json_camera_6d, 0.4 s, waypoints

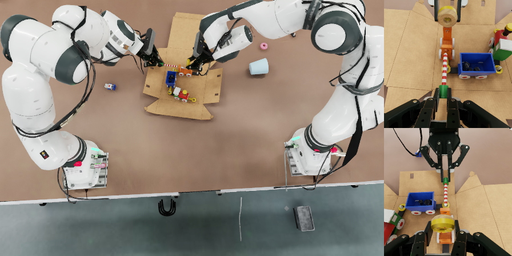R -14 -317 1196, -67 14 73, 14 -94 30, 40. L -166 -330 1237, 57 33 75, -14 94 -30, 16. Camera 1139, -1 -31 -95
{"right": {"position": [-0.014, -0.317, 1.196], "rotation": [-0.732, -0.308, -0.608, 0.144, -0.942, 0.304], "gripper": 0.040}, "left": {"position": [-0.166, -0.330, 1.237], "rotation": [0.808, -0.064, -0.586, -0.143, 0.943, -0.300], "gripper": 0.016}}

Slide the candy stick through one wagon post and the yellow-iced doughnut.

{"right": {"position": [-0.030, -0.317, 1.202], "rotation": [-0.723, -0.310, -0.617, 0.142, -0.941, 0.307], "gripper": 0.041}, "left": {"position": [-0.159, -0.326, 1.238], "rotation": [0.808, -0.064, -0.585, -0.143, 0.943, -0.301], "gripper": 0.000}}
